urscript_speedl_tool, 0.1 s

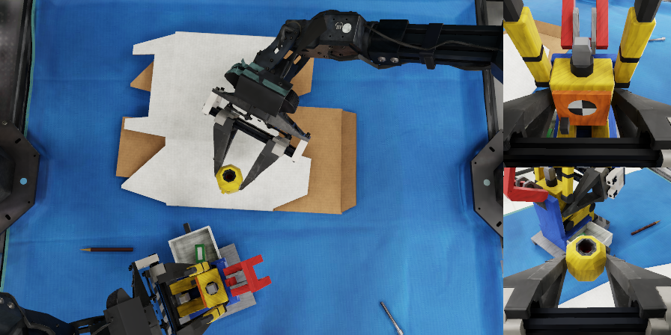R -12 629 122, -44 40 -81, -88 0 48, 35. L -40 672 -38, 89 27 36, 37 0 -93, 48. Camera 789, 2 98 20, 100 -2 0

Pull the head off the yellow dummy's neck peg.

speedl(in_tool([0.000, 0.000, 0.000, 0.00, 0.00, 0.00]), a=5) # right
rq_move(255) # right
speedl(in_tool([0.010, -0.002, -0.005, -0.05, -0.01, 0.03]), a=5) # left
rq_move(12) # left
